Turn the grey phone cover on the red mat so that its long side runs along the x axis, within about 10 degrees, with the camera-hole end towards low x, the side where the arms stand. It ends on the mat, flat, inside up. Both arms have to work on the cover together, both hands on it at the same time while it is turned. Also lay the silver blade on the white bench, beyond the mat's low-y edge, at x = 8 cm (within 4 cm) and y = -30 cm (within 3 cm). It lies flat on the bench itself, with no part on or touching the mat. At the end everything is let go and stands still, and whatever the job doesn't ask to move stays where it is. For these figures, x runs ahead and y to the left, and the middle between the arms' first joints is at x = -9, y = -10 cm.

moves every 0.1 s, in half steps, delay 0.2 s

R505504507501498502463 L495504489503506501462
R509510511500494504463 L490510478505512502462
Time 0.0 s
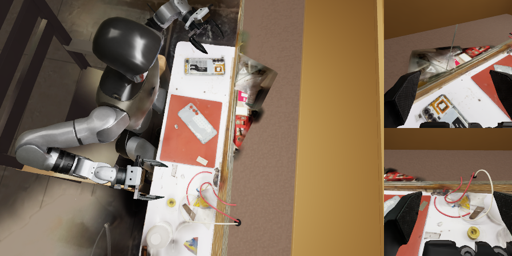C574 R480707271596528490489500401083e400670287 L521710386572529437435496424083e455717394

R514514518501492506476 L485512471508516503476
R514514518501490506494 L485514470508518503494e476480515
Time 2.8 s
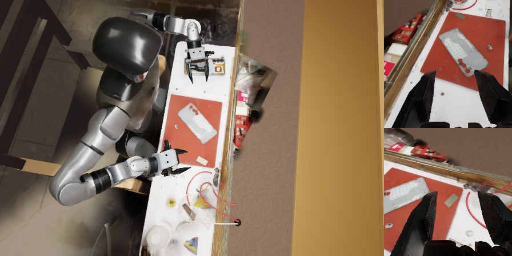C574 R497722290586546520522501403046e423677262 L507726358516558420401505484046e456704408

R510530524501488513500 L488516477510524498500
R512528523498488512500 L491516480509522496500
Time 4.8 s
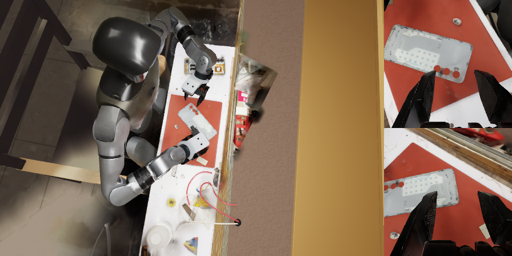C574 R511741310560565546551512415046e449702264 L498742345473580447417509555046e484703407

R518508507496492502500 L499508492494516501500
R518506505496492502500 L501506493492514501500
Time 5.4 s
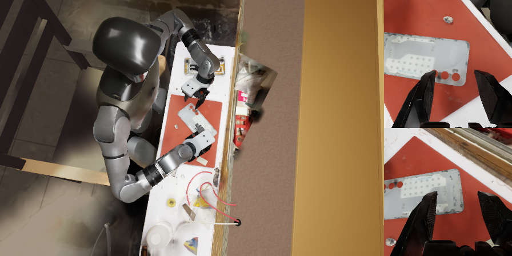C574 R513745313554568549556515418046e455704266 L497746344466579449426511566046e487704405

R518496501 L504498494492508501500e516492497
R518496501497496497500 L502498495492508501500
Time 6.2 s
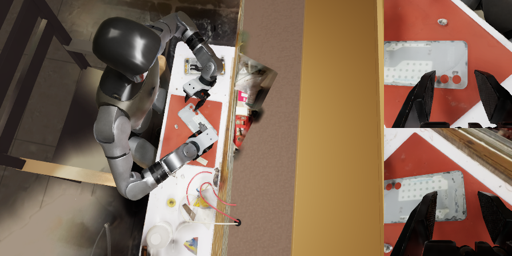C574 R515748315550570551558517421046e458705268 L497748344457574448433513573046e489705403

R516496502 L506496493492508501500e519492494
R519496503497496497500 L505498496493506503500
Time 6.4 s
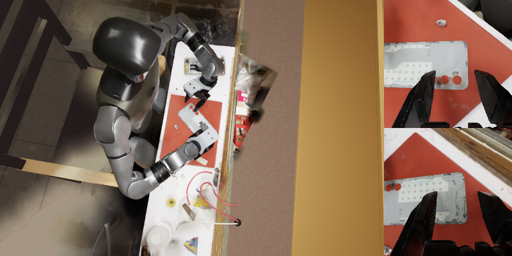C574 R516748316549570552559517421046e460705268 L497749344455572448435513574046e490705403

R518494501 L504496494493504503500
R517492499 L506494493494502501500
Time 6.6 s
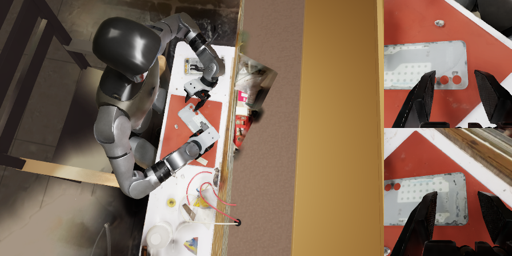C574 R516749317547571552560517422046e460706269 L497749344453571448437514576046e491704402

R514490496 L506492493
R514488496 L508490492
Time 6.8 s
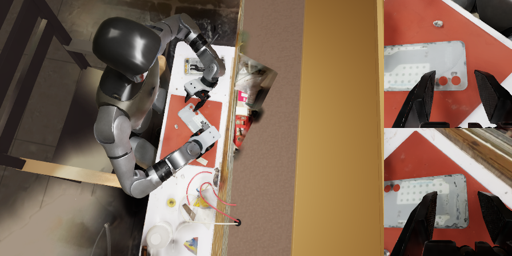C574 R516749317547571552561517422046e461706269 L496750344452570448437514577046e491705402

R514488496 L508490492
R514488496 L508492492
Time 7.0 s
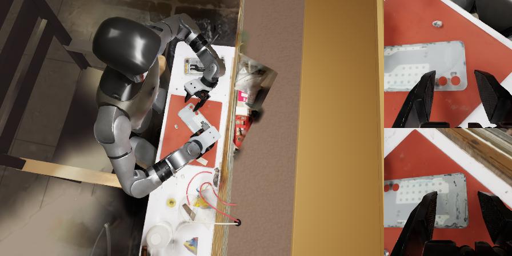C574 R516750317547571552560517422046e461706269 L496750344451570448437514577046e491705402

R512490497 L506492493
R507492497 L505494496
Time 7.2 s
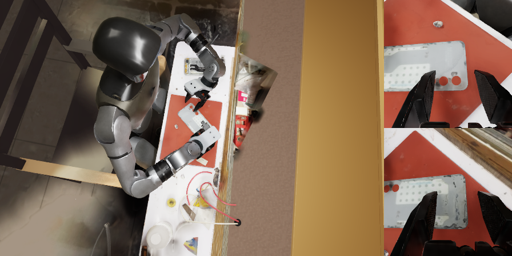C574 R517749317547571552561517422046e461706269 L496750344451570448437514577046e492705402

R504496498 L504496498
L504498498
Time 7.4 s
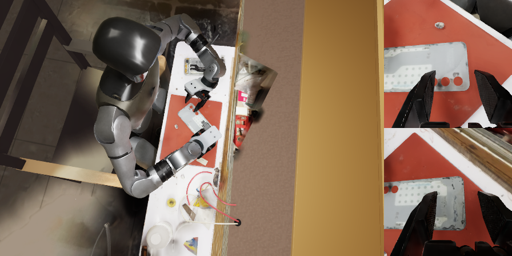C574 R517749317548571552561516423046e462705269 L497749344451570447438515577046e492705402

hold
hold
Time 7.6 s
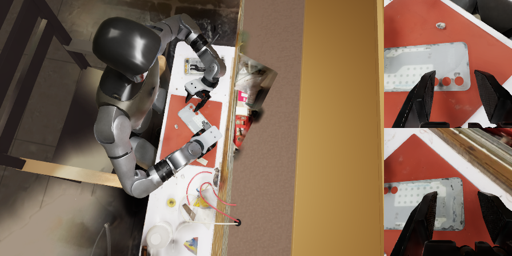C574 R518748317548571552561515422046e462705269 L497749344452569447437515576046e492705402

hold
hold
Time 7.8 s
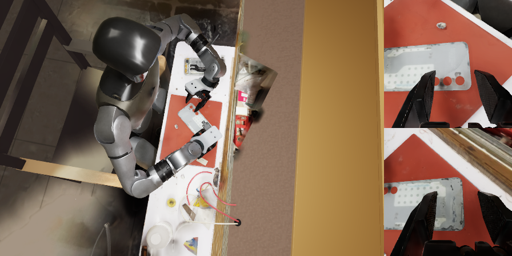C574 R518748317548571552561515422046e462705269 L497749343452570447437515577046e492705401

R497498499 L496500500
R495498498500498500500 L493498499
R491498500 L488498498
R488500498 L491500500502496499500
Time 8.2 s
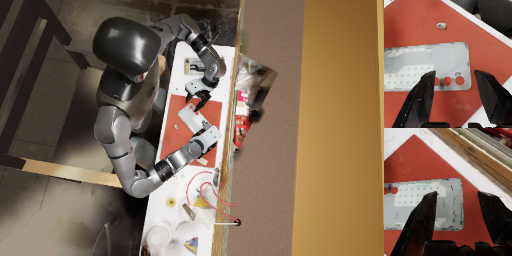C574 R518748317548571552561515422046e462705269 L497749343452570447438515577046e492705401

R487500501 L491500500
R487502499501498502500 L491500500
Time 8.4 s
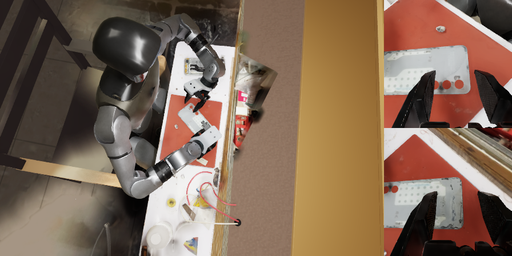C574 R517747316548571552562514423046e461705268 L496748343451569446438516576046e491705402

R487500501 L491500500
R489502500 L492502501
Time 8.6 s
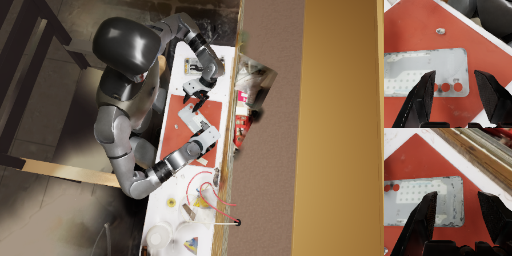C574 R517747316548571552562514423046e461705268 L495748343452569446437516576046e491704402

R492502501 L496504502
R494504501 L499504503
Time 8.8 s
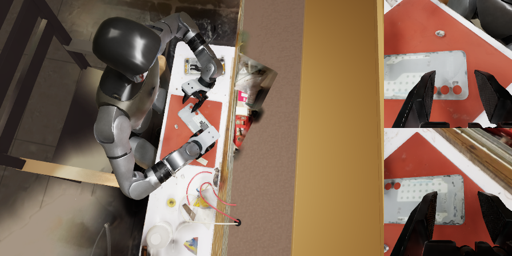C574 R516747316548571552563514423046e461705268 L494747342452569446437516576046e491704403

R494504501 L500504504
R496504500 L500504504
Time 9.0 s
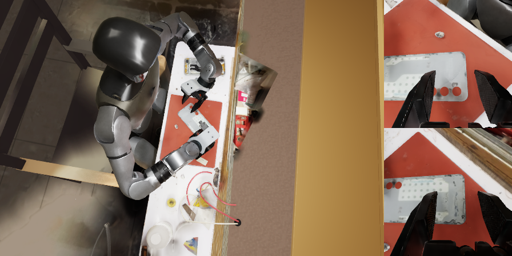C574 R516747316548571552563514424046e460704268 L494747342452569446436516576046e490704403

R496504500 L500504504
R497502499
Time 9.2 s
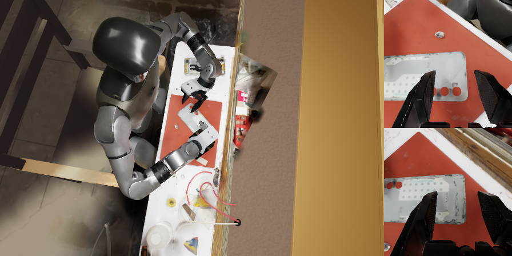C574 R516747316548571552563514424046e460705268 L494747342452569446436516576046e490704403

hold
hold
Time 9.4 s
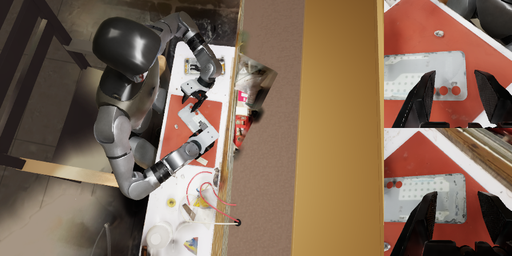C574 R515747316548571552563514424046e460705268 L494748342453569446437516576046e490704403

hold
hold
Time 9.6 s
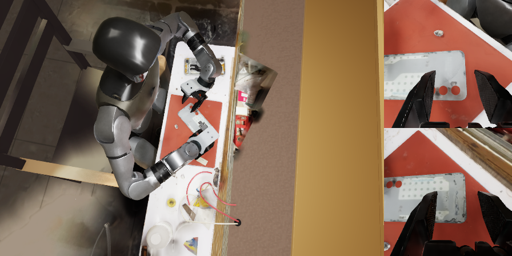C574 R515747316547571552563514424046e460705268 L494748343453570446437515576046e490704403

R498504501 L500504500
R499508503 L497508499
R501510502 L497510499
R502510504 L496512500
R500510504 L496512500
